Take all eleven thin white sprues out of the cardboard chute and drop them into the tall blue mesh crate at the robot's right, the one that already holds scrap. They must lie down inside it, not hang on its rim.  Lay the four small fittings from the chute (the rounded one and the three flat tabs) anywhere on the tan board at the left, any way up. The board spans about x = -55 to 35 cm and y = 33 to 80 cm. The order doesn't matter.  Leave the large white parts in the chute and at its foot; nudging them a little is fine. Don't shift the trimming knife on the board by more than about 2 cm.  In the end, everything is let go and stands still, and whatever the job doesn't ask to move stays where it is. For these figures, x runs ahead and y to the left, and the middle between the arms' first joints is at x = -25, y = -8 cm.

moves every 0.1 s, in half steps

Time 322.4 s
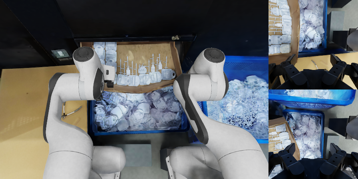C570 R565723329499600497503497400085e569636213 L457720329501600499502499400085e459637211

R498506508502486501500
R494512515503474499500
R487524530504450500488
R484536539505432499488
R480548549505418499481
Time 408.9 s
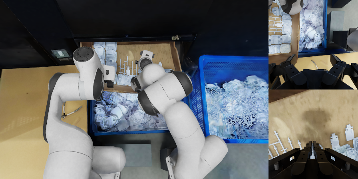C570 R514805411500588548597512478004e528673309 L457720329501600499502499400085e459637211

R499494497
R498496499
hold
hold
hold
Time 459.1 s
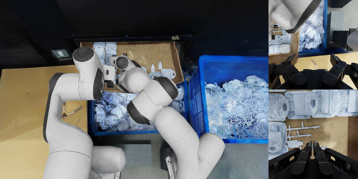C570 R481801412499588548507452588004e517677303 L457720329501600499502499400085e459637211

R544412398477478491496
R566390376473474491496
R584380362471472490496
R608384364472480493496
R626394370474488494496
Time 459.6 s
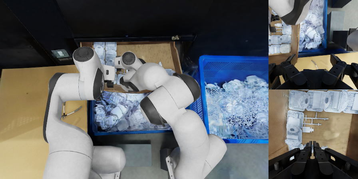C570 R492785396499594535494465593004e532656297 L457720329501600499502499400085e459637211

R644410386478498498496
R652424400481506500496
R660434411483512501496
R660440418485514502496
R657442423485514502496
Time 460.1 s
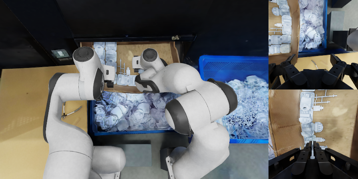C570 R520772384501597526499474597004e550639286 L457720329501600499502499400085e459637211

R653442426485514505496
R650442426485514505496
R648440427487514506496
R647442429487516506496
R648442430489516507496
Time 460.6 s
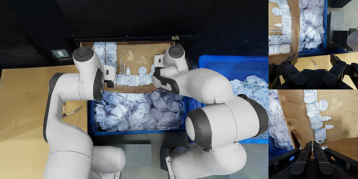C570 R550762375504598518510481598004e563632273 L457720329501600499502499400085e459637211

R650450435488516509496
R650456440488518509496
R651468450490522508496
R650476459495524509496
R650490470498526508496
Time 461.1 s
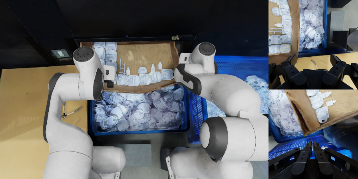C570 R581754369505599513524486596004e571629262 L457720329501600499502499400085e459637211

R650500477500528507496
R651508485500530507496
R651512496501532505496
R651516508501532505496
R655524517501532503496
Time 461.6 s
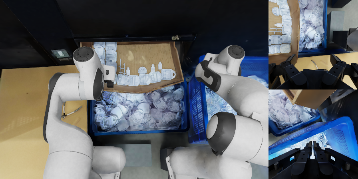C570 R611753365505599514544485589004e575630263 L457720329501600499502499400085e459637211

R641530521499528502496
R629532521499524502496
R599530521499518502496
R577526520499514502496
R545522518499508502516
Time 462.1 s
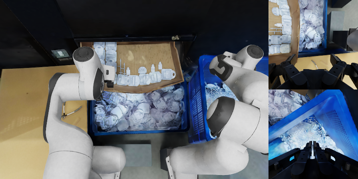C570 R632755366507599513556485582004e577632272 L457720329501600499502499400085e459637211

R521518515499504502516
R509514512499500502516
R504512509499500502505
R502510508
R502512508
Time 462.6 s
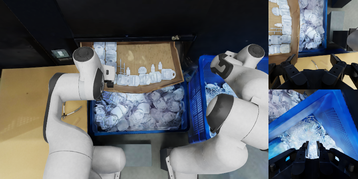C570 R633756367508599512557485581020e578633274 L457720329501600499502499400085e459637211

R501510505
R501510505
R501506503
hold
hold
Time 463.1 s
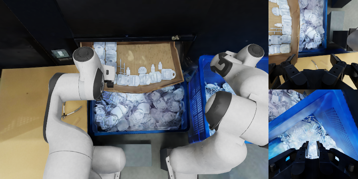C570 R634758368507599512557486581020e578633276 L457720329501600499502499400085e459637211

R498496499
R498496499
R499496497
R498498496
R497498498
R497498498
R497498498
R497498498
R497498498
R497498498
R497498498
R498498499
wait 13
R474498496502494501500
R449496496501488503500
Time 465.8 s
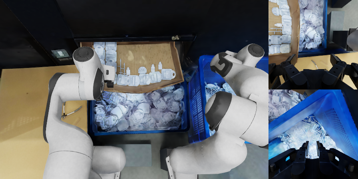C570 R633757368507599512556486582020e577633275 L457720329501600499502499400085e459637211

R404492494501480503500
R370488493501472503500
R344484489502466501500
R334482486500464500500
R335482484500466500500
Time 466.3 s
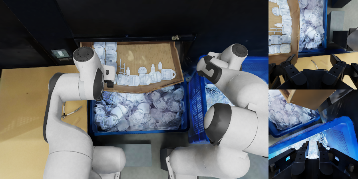C570 R607756368501599513539488591020e575631267 L457720329501600499502499400085e459637211

R338482483501468498500
R340488487501468498500
R341494490501470498500
R344506496501472498500
R345516503504476498500
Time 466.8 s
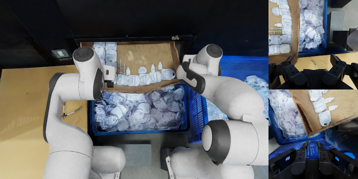C570 R575754366496599513518488598020e571629260 L457720329501600499502499400085e459637211

R346528513506480497500
R345538522511484497500
R345550529511486497500
R348564538510488499500
R349576543510490499500
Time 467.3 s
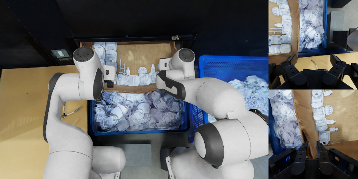C570 R546758367494598518503482598020e566630264 L457720329501600499502499400085e459637211

R348582549510490499500
R345582554508490498500
R340580559508488498500
R339580560510488499500
R338582562510488499500
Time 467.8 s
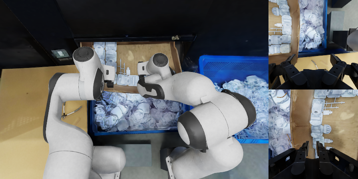C570 R520767370492597522495478597020e556633276 L457720329501600499502499400085e459637211

R342590567513486498500
R346598572513482498500
R359614586517496499500
R371628596520508498500
R394642609524522498500
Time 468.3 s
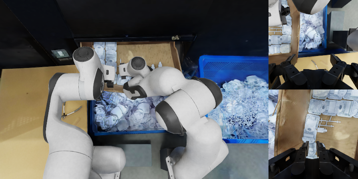C570 R492781380490595529490470595020e539647291 L457720329501600499502499400085e459637211

R410652616527528497500
R430648619527528497500
R445642616527526497500
R457622605525522496500
R464604592524518498500
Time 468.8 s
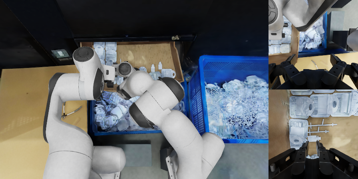C570 R482802395497591541506459591020e518668298 L457720329501600499502499400085e459637211

R468580574521514501500
R470564559518510501500
R477544542513506501500
R483532529509504501500
R488524521507502500500
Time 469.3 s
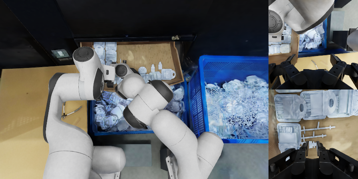C570 R479809402499589546510454588020e512680300 L457720329501600499502499400085e459637211

R491520515507502500500
R492522514507502500500
R493522512507502500500
R492522509
R491520507
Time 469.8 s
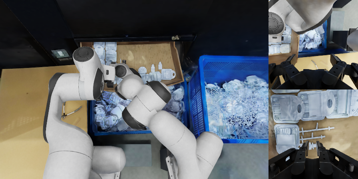C570 R479810404500588548511452587020e510682300 L457720329501600499502499400085e459637211

R495514504
R500506504
R502496504
R503492502
R503492499
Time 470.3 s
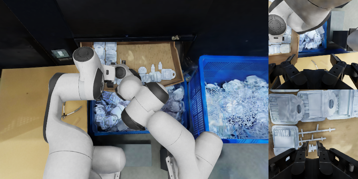C570 R478812405500587550511450586020e509685300 L457720329501600499502499400085e459637211

R502494497
R501496494
R501496494
R501496494
R501496494
R501496494
R501496494
R501496494
R501498494
R502500492
R501500494
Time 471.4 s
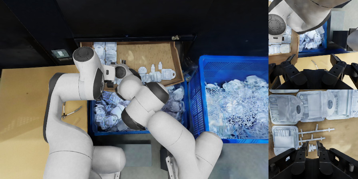C570 R478811404500587550511450586020e509684299 L457720329501600499502499400085e459637211

R502502497
hold
hold
hold
hold
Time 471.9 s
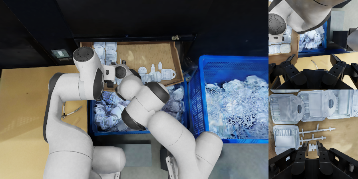C570 R478812404500587549511451586020e509684300 L457720329501600499502499400085e459637211

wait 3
R490506506
R481512509500500500500
R476524516
R476534525499502502500
R482542531
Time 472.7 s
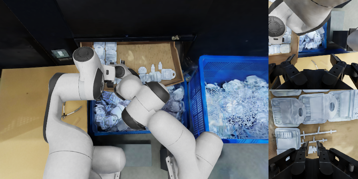C570 R476812404499588548512453587020e510685300 L457720329501600499502499400085e459637211

R486550536
R491550534
R492546530
R490540524
R491532520
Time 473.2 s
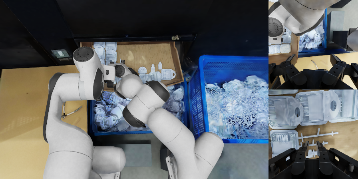C570 R476817407499588547513453587020e510689303 L457720329501600499502499400085e459637211

R490526517
R491524515
R492522514
R493522512
R495522513
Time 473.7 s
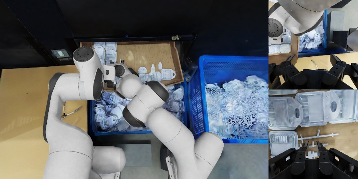C570 R475817407499588548512453587020e510690303 L457720329501600499502499400085e459637211

R496520511
R497514510503500499480
R498506508503502499480
R500498504503502499481
hold
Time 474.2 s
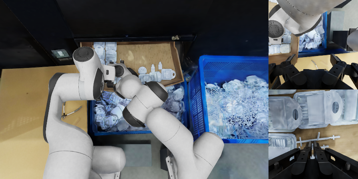C570 R474820409499587548512452587004e510693304 L457720329501600499502499400085e459637211

R504498498
R504498498
R504498498
R504498498
R504498498
R504498498
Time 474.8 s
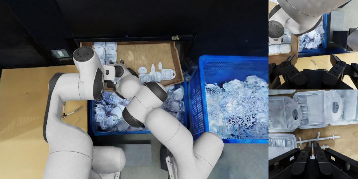C570 R474820409500587549513452587004e510694304 L457720329501600499502499400085e459637211

R502488492
R504478486
R504460474
R502442462
R501428454
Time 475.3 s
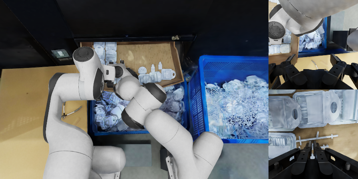C570 R474817408501587550512450586004e508692302 L457720329501600499502499400085e459637211

R500420449
R503434455
R506452462
R508470470
R508480475
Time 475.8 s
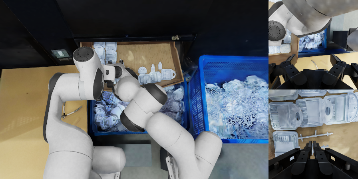C570 R474810405501587550513450586004e508685298 L457720329501600499502499400085e459637211

R506484478
R502484480
R500482484
R498484487
R497490489
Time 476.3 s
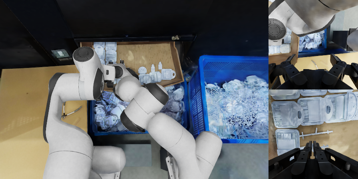C570 R475808403501587549513451586004e508682297 L457720329501600499502499400085e459637211

R497498494
R497504498
R499508502
R500506504
R500506507
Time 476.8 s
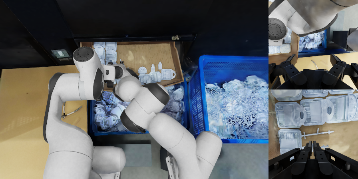C570 R475808401500587549513452587004e509680297 L457720329501600499502499400085e459637211

R500504507
R500504507
R500504507
R499504506
R497504505
R497504505
R495504504
R497504505
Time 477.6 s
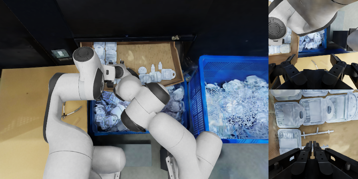C570 R475808402500587549513452587004e509681297 L457720329501600499502499400085e459637211

R497504505
R497504505
R500504504
R501502503
hold
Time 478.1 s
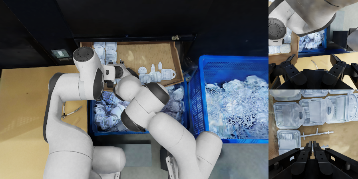C570 R475808402500587549513451587004e509681298 L457720329501600499502499400085e459637211

hold
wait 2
R507480483496494500496
R515460467492490498496
R529424436484484495496
R544390405476478493496
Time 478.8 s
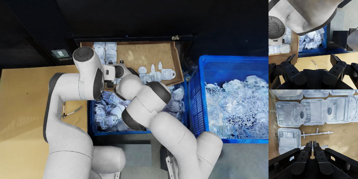C570 R475806401499588548507453588004e512677298 L457720329501600499502499400085e459637211

R568364382470474492496
R587350365467474490496
R614354366467480492496
R633366370469486493496
R654390382474498496496
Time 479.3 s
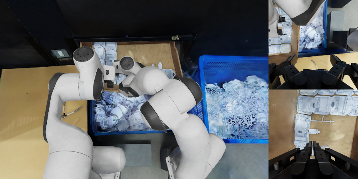C570 R490783388498594534496466594004e532652292 L457720329501600499502499400085e459637211

R664410395478506498496
R672428406481512500496
R672436414481514500496
R671440420482514503496
R665440421484516504496
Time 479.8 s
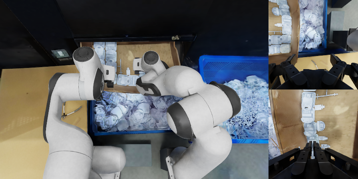C570 R522770380501597526503474596004e551637282 L457720329501600499502499400085e459637211

R661438421483516506496
R656438420483516506496
R656440420484516507496
R654442424484516507496
R653448426483518509496
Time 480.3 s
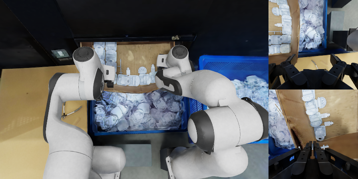C570 R551761375503598520513480597004e564631271 L457720329501600499502499400085e459637211

R651456429483518509496
R649466437487520511496
R647476443491524511496
R645490451494526510496
R644500457495528509496
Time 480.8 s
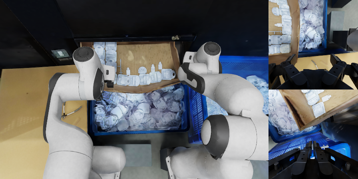C570 R588754370506599515530484594004e572629263 L457720329501600499502499400085e459637211

R641508465495530509496
R642512477498532508496
R643518487496532507496
R645528495496532507496
R633534500494528506496
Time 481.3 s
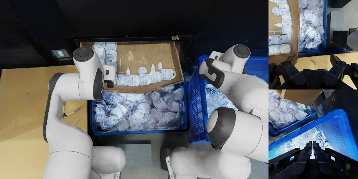C570 R618753367507599515549483585004e576630266 L457720329501600499502499400085e459637211

R617536502495524504496
R586532504494518503496
R558528504495514504496
R524524503496508507516
R501518498496504507516
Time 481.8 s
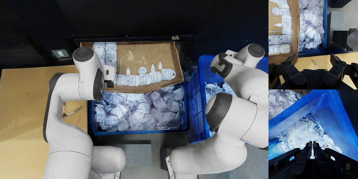C570 R635756369510599514558483580004e577633275 L457720329501600499502499400085e459637211

R490516494496502507516
R483514493496500507505
R483512490498500508500
R483512490498500508500
R485512491496500507500
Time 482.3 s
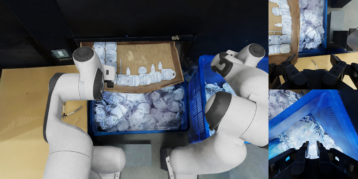C570 R635756368508599513559484579020e577633276 L457720329501600499502499400085e459637211

R488510493
R490506497
R493504500
R497500501
hold
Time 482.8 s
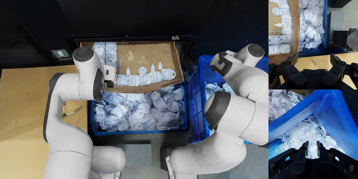C570 R633758368507599512559487580020e577633277 L457720329501600499502499400085e459637211

hold
hold
hold
hold
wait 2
R472498500502494501500
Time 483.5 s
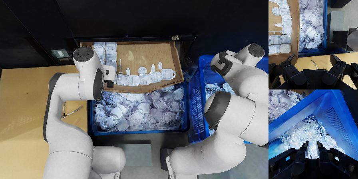C570 R634758368507599512559487580020e577633276 L457720329501600499502499400085e459637211

R445496498502488501500
R399492494501480503500
R360486489501472503500
R332476482502466504500
R318468478502464504500
